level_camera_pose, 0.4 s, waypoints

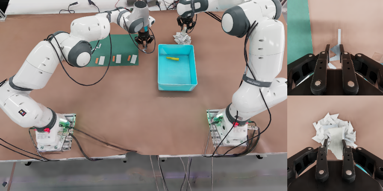R 283 940 985, 3 100 0, 87 -2 -49, 32. L -7 986 884, 7 100 5, 100 -7 5, 20. Camera 1028, -2 90 43, 100 2 0
R571735496503600500587498451032 L498747471507600505600493505020

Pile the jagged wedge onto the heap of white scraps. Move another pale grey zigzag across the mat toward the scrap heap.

R570746496501600500583499444000 L499751474507599508600493502000
